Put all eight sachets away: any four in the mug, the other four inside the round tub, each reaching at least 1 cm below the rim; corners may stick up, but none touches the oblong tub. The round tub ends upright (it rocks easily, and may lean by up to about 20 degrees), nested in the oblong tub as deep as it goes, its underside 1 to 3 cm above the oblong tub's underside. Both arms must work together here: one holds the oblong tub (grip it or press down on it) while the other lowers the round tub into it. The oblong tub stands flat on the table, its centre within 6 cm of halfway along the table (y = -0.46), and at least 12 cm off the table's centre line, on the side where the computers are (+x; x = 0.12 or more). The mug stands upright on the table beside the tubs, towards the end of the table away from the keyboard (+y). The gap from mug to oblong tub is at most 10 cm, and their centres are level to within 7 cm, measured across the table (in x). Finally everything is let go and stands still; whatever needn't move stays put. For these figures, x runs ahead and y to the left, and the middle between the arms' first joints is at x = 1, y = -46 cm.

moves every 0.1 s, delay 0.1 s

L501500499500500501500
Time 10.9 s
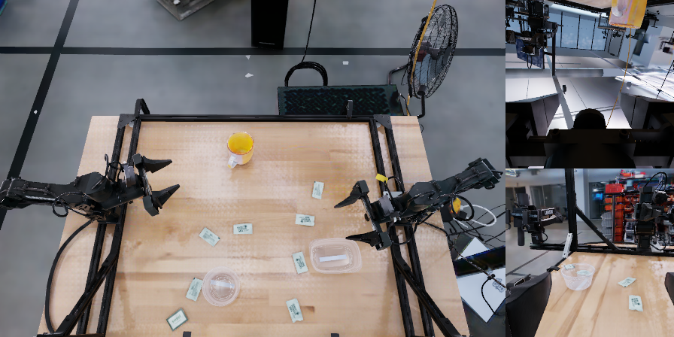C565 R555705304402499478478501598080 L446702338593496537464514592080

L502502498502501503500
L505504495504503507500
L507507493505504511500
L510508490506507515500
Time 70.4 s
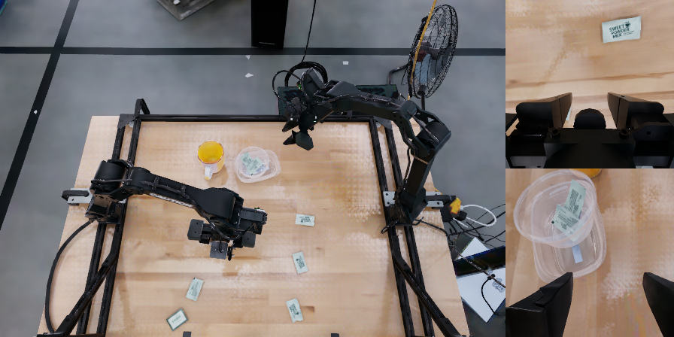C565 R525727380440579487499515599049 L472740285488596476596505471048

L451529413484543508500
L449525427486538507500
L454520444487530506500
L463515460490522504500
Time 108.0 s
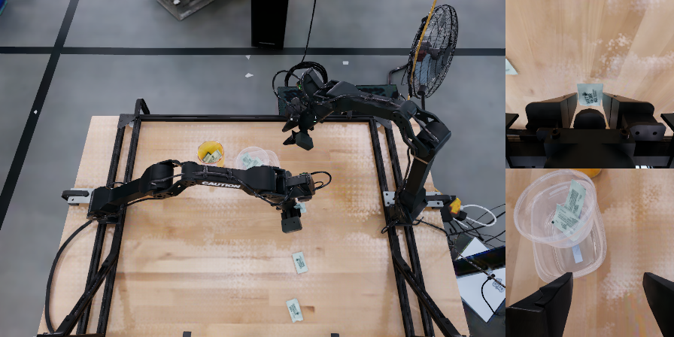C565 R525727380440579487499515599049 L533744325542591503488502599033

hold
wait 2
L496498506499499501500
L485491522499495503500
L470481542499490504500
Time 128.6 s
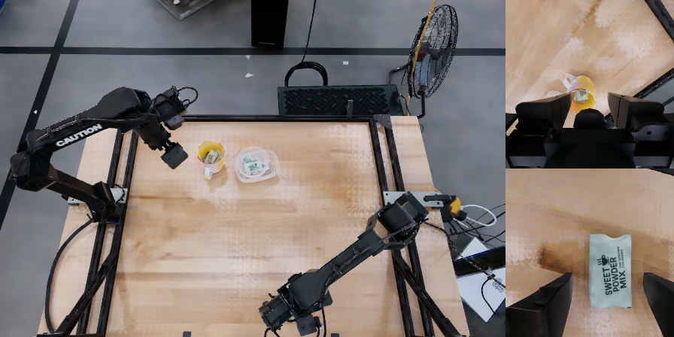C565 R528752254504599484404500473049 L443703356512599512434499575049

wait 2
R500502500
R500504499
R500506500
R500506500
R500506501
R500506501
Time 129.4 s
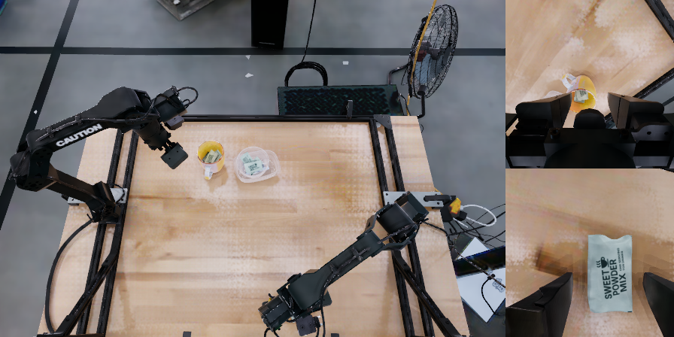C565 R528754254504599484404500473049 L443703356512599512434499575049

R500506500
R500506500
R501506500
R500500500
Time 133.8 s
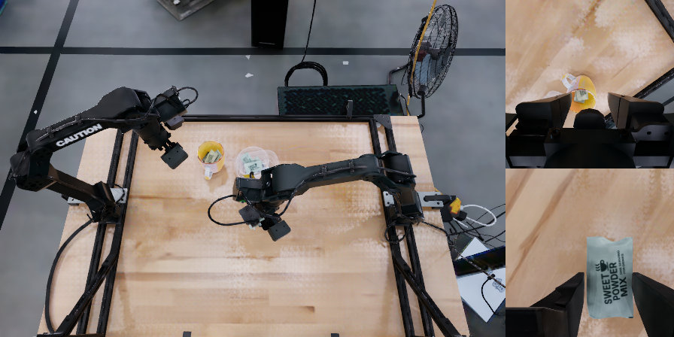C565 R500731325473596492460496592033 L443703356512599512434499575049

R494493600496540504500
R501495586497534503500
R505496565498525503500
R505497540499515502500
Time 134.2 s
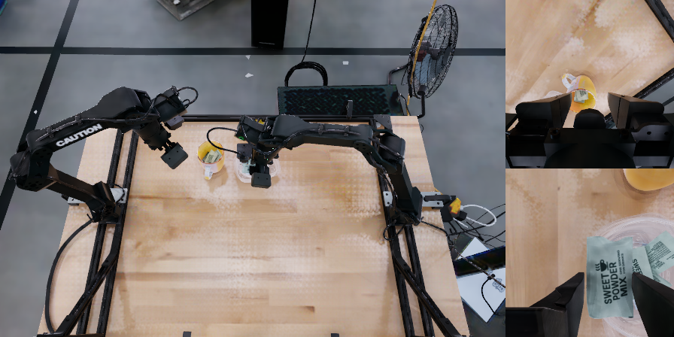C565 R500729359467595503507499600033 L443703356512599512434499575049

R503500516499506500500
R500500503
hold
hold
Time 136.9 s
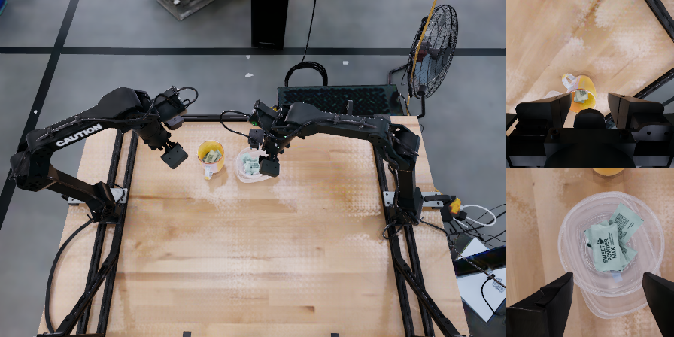C565 R511721359467594505513500599049 L443703356512599512434499575049

R545468485
R545469485
R526481491
R508493498
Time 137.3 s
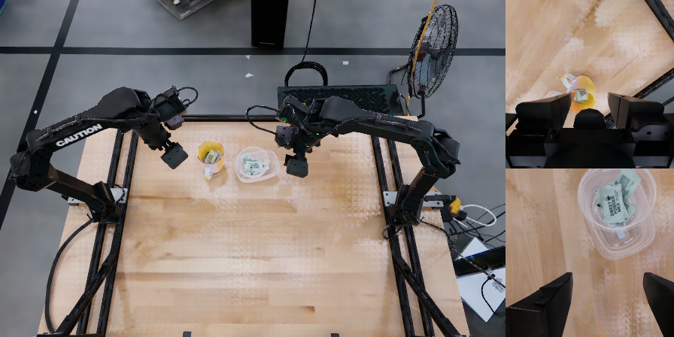C565 R526709354467594505513500599049 L443703356512599512434499575049

R500501500
hold
hold
hold
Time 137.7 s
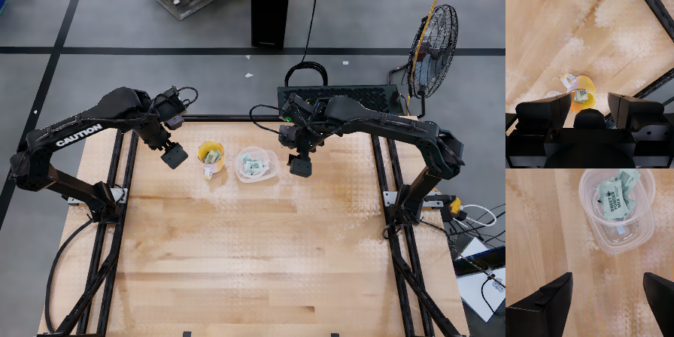C565 R526709354467594505513500599049 L443703356512599512434499575049

hold
hold
hold
hold
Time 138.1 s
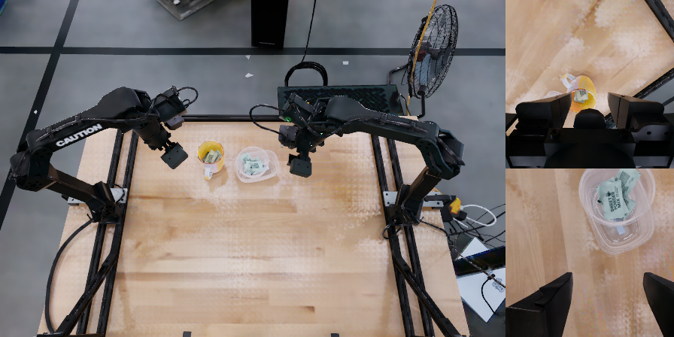C565 R526709354467594505513500599049 L443703356512599512434499575049

hold
hold
hold
hold
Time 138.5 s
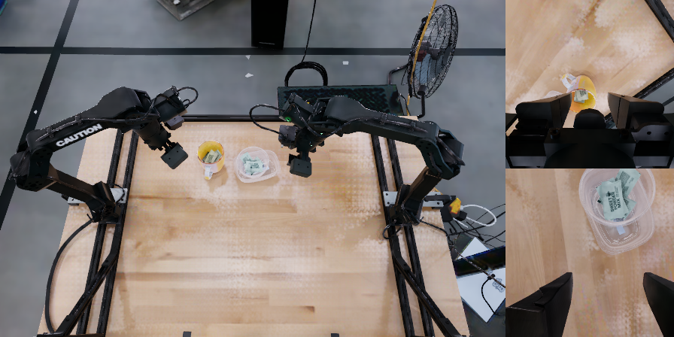C565 R526709354467594505513500599049 L443703356512599512434499575049

hold
hold
hold
hold
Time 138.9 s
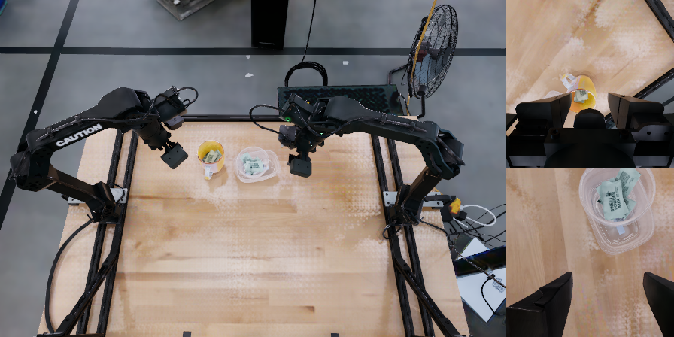C565 R526709354467594505513500599049 L443703356512599512434499575049

done
